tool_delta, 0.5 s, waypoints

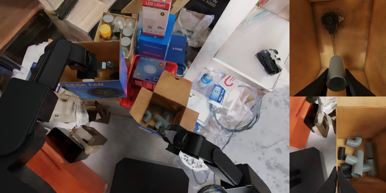R 70 670 28, -58 77 25, 42 2 91, 2. L -225 624 290, 2 99 12, -1 12 -99, 26. Camera 976, 0 96 28, 100 0 0

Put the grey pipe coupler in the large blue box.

R500500500500500500498 L509520572488499499474
